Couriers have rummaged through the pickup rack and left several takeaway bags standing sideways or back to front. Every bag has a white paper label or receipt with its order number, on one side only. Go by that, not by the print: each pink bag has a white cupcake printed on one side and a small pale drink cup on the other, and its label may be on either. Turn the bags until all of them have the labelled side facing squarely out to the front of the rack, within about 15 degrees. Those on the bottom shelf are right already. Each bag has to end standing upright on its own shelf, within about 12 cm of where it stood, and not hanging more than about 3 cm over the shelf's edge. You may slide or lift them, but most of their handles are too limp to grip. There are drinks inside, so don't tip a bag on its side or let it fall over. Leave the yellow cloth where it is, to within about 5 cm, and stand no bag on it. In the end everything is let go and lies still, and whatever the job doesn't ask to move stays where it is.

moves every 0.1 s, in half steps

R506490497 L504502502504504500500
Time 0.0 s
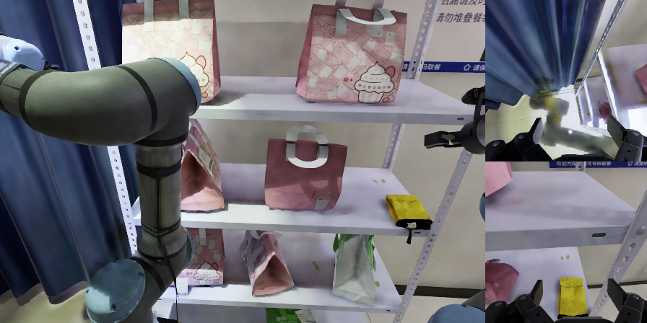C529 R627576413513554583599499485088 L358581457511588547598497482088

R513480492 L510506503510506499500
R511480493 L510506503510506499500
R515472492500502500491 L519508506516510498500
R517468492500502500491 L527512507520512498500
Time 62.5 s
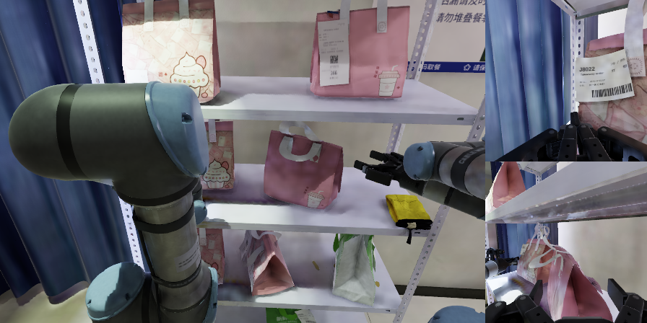C529 R580591427432500574574500568088 L431619471456500590590500544000

R503512508
R501510508
R501510506
R501510506
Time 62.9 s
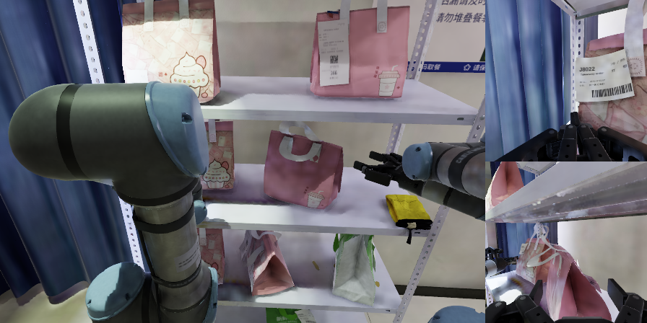C529 R580592428432500574574500568088 L431619471456500590590500544000

R500510504
R502508504
R502508504
R502508504
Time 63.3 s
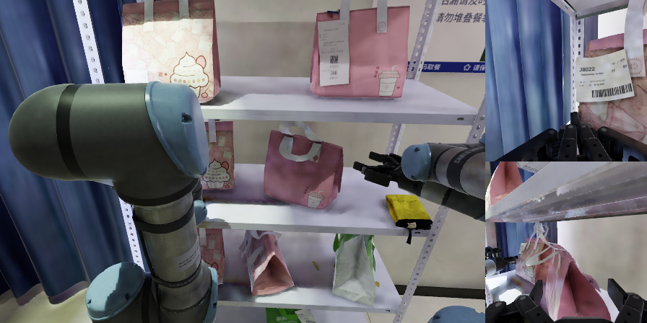C529 R581593429432500574574500568088 L431619471456500590590500544000

R500508504
R500508504
R500508504
R500508504
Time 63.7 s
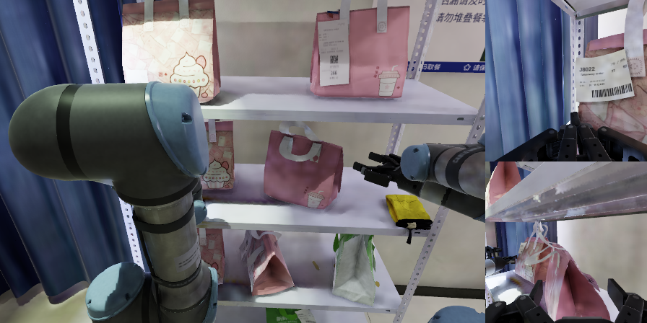C529 R581593429432500574574500568088 L431619471456500590590500544000

R500508504
R500506502
R500506502
R500504500
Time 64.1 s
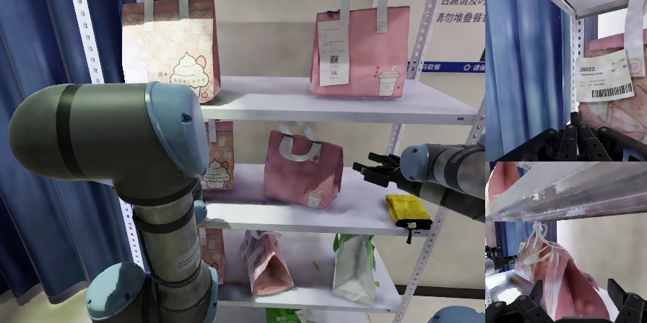C529 R581594430432500574574500568088 L431619471456500590590500544000

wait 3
R493502507 L507500489500502500500
R484502514500498500500 L512500478500506500500
R484502514 L512500478500506500500
R478500521 L514500480500512500500
R475498525 L512502482500514500500
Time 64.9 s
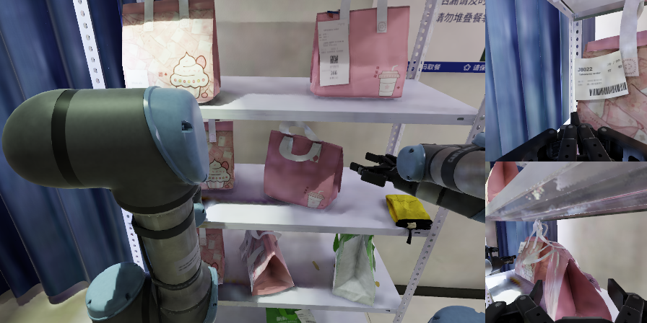C529 R579594432432500573573500568088 L432619468458500591591500542000

R471498530 L514502484500518500500
R468498532 L514502484500520500500
R464498535500498500500 L514504486500522500500
R471498528 L513502488500518500500
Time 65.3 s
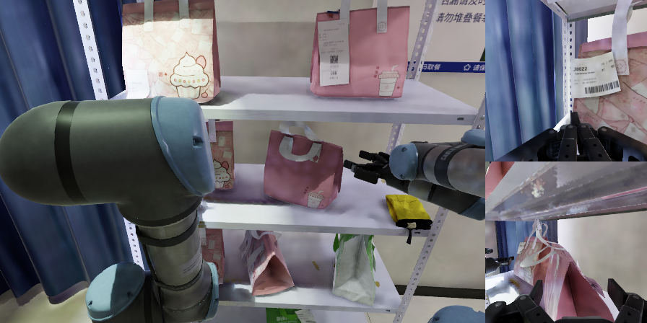C529 R575594435432500573573500568088 L434619467466500594594500534000

R469498528 L511504491500520500514
R469498530 L511504495500522500509
R468498532 L510504497500524500509
R466498534500498500500 L510504497500526500509
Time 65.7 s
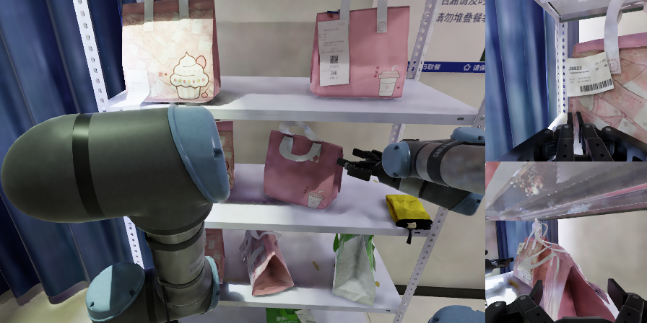C529 R572594439431500573573501569088 L435619466474500597597500526010

R466498534 L510504497500526500500
R471498530 L508504497500520500500
R471498530 L510504497500522500500
R469498530500498500500 L512504497500524500500
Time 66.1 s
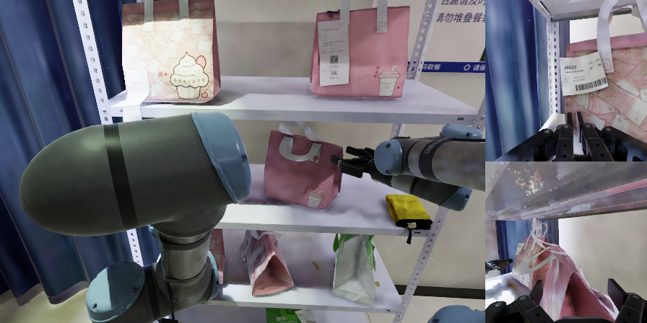C529 R568594442431500572572501569088 L436620466484500599599500516010

R468498532 L511504495498528500500
R466498534500496500500 L513504494498530500500
R473498527 L511502495500526500500
R472500515500498500486 L517500488500534500511
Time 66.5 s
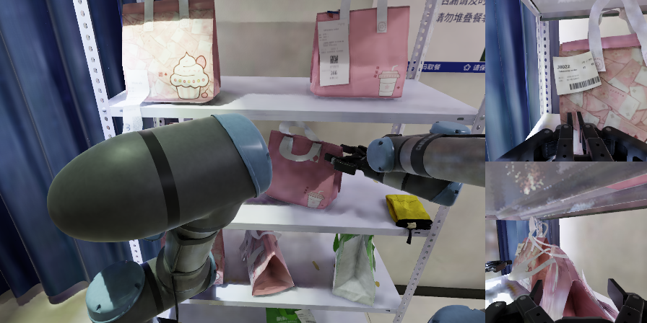C529 R564594446430500571571501570088 L438620465495500600600500505010

R470500504500498500486 L522496481500544500511
R475502491502498500470 L525492473500546500511
R480502482502500500470 L526486465500548500511
R485502476500500500480 L525484461500544500500
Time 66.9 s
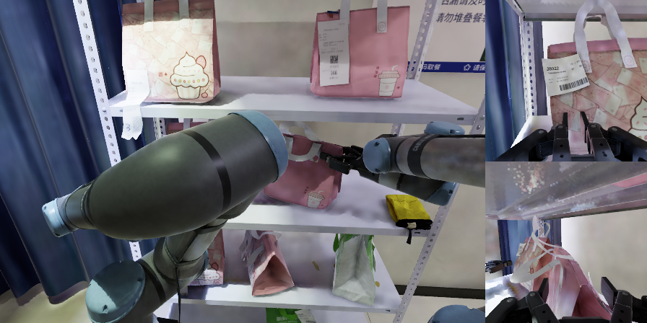C529 R561595446429500571571500571069 L440619463514500599599500486021

R489502479500500500484 L520486467500534500500
R491502479500502500484 L518484466500528500511
R492502481500502500490 L516480466500524500511
R492502481500504500489 L516476464500524500511
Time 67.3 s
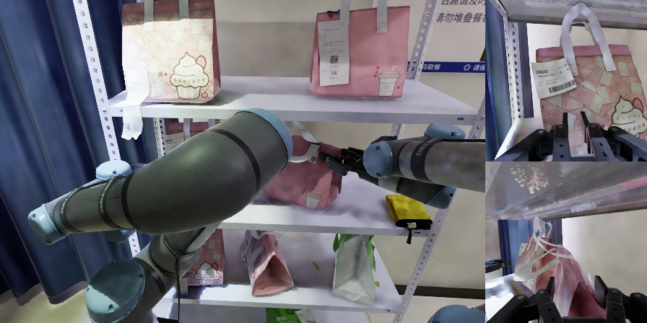C529 R560595443430500571571500570055 L443617458527500596596499473024

R492500481500504500489 L516474462500524500511
R492500481 L515474460500524500500
R492500485 L512478468500518502500
R493500489500506500500 L512478466500518502500
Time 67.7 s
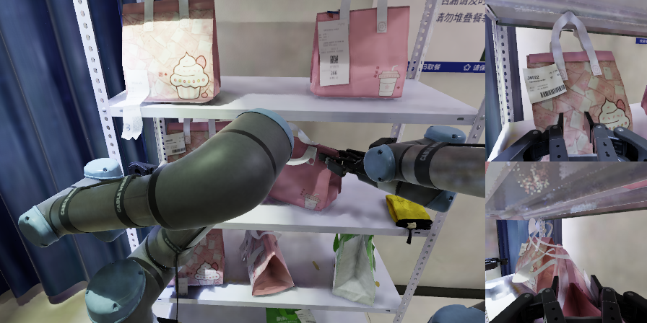C529 R559595441431500572572500569048 L445614454536500593593499464031

R491500491500510500500 L510476467500516502500
R491500491500512500500 L510474465500516502500
R491500491500514500500 L510472463500516500500
R491500491500514500500 L509472461500516500500
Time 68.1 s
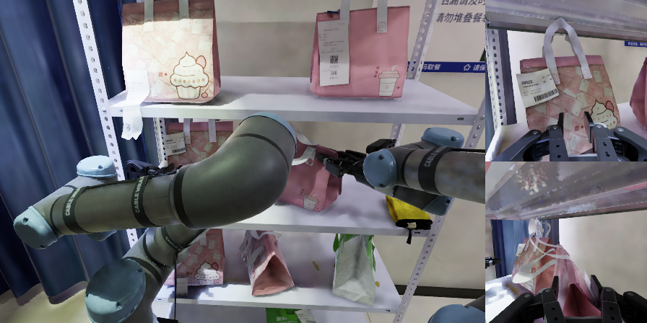C529 R558595440434500575575500566048 L446612450542500591591500458031

R489500491500514500500 L509470461500518500500
R489500491500516500500 L509470459500518500500
R491502493500512500500 L508474467500514500500
R491502493500512500500 L506474467500514500514
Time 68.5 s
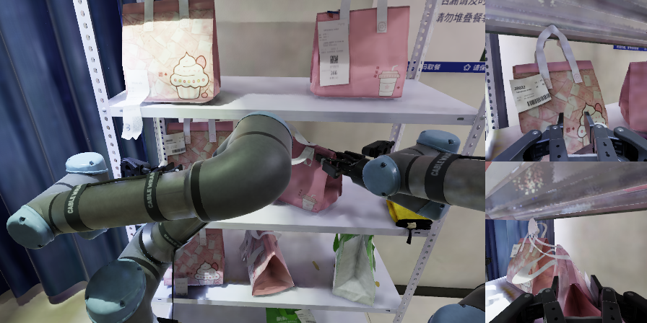C529 R557595439439500579579500561048 L447608445548500588588499452031

R491502495500512500500 L504474467500514500514
R491502495500514500500 L502472464500514502514
R491500493500514500500 L499470462500514502514
R491500493500514500500 L499468462500514502506
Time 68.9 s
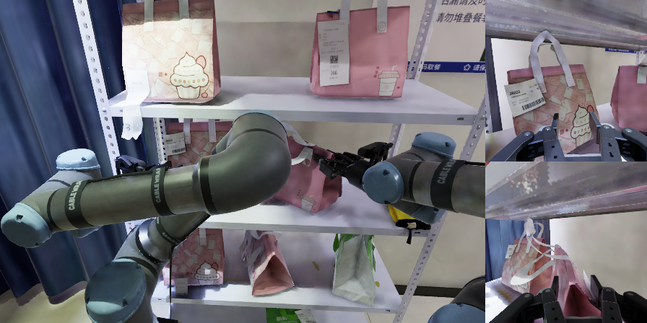C529 R556595439443499582582500557048 L448605441553500585585500447045

R491500493500514500500 L499468460500514500500
R491500493500514500500 L499468460500514500500
R491500493500514498500 L499468460500514500500
R493502495500512498500 L500472468500512500500
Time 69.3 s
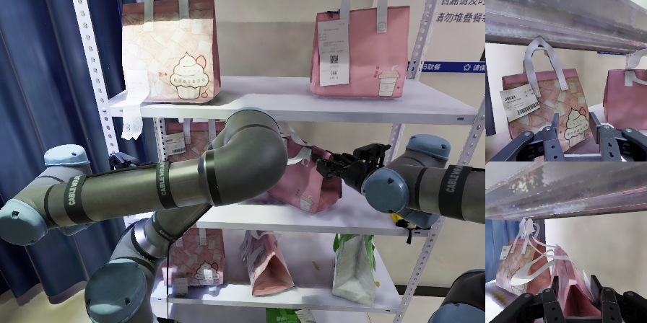C529 R555595438448499585585500552048 L448601436558500582582499442045

R491502495500512498500 L496472468500512500508
R491502495500512500500 L492472469500512500508
R491500495500514500500 L488470467500512500508
R491500495500514500500 L484468466500512500508
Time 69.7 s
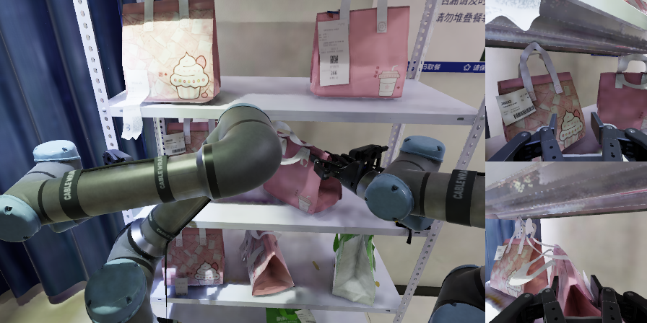C529 R554595438453500588588500547048 L447598433562500578578500438052

R491500495498516500500 L484468466500512500500
R491500495498516500500 L482468464500512500500
R489502495500516500500 L482468464500514500500
R489502495500516500500 L482468464500514500500
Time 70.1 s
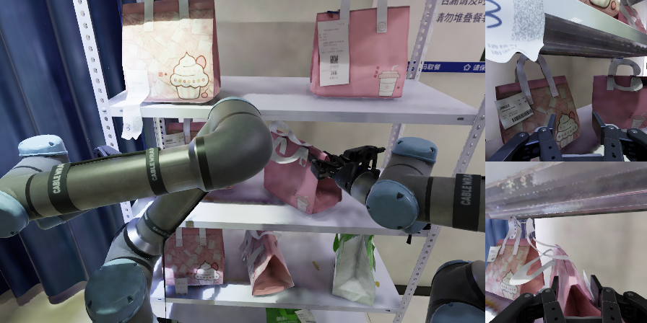C529 R553595437458500591591500542048 L445594428566500575575499434053

R491502495500512500500 L484472470500512500500
R491500495500512500500 L481476472500510500509
R491500495500512500500 L477478473500508500509
R492500497500514500500 L470480471500508500509
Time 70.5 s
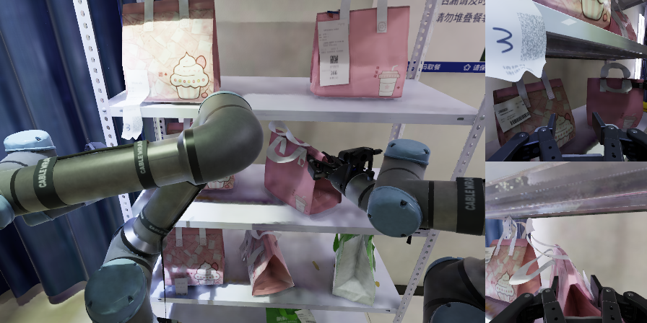C529 R552595437463500593593500537048 L443591425569500572572499431056

R492500497500516500500 L466480472500508502509
R492500497500516500500 L464480470500508502500
R490500497500516500500 L462482470500508502500
R490498497500516500500 L462482470500508500500
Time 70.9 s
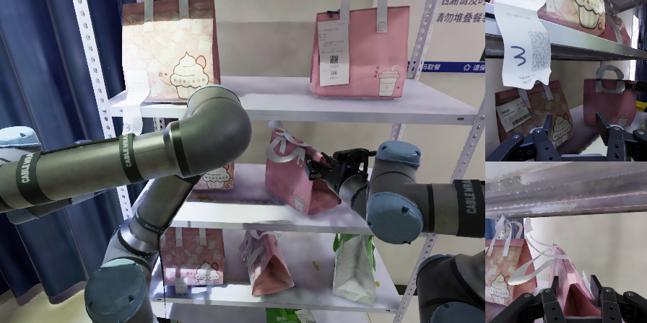C529 R551595436470500595595500530048 L439589422572500570570500428063

R490498497500516500500 L462482470500508500500
R492498497500514500500 L469484476500506500500
R492498497500514500500 L465492478500504500508
R492498497500514500500 L463500480500502500508
